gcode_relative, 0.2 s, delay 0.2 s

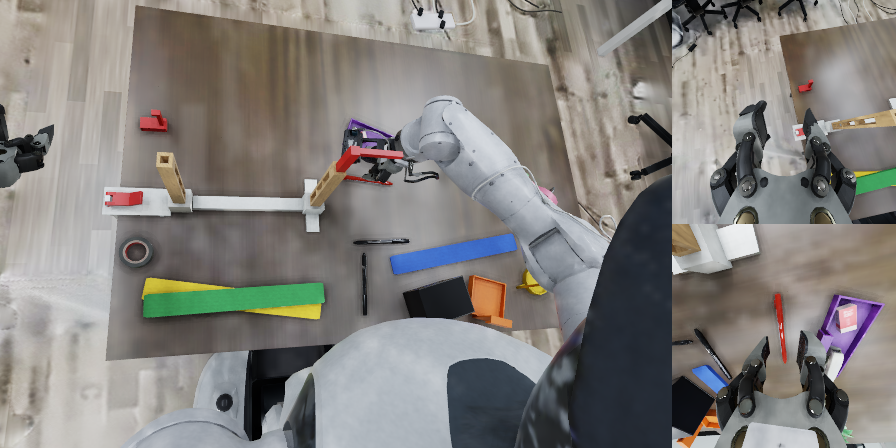R 481 -108 61, 5 26 -96, 98 -18 0, 40. L 434 490 270, 82 -16 -56, -19 -98 0, 47. Camera 141 208 875, 24 -26 -94, -6 -96 26

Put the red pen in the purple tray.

T1 G91 G1 X-1.3 Y-0.8 Z-2.1 A-0.4 B-0.1 C0.8 S39.3
T2 G91 G1 X0.0 Y0.0 Z0.0 A0.0 B0.0 C0.0 S46.9
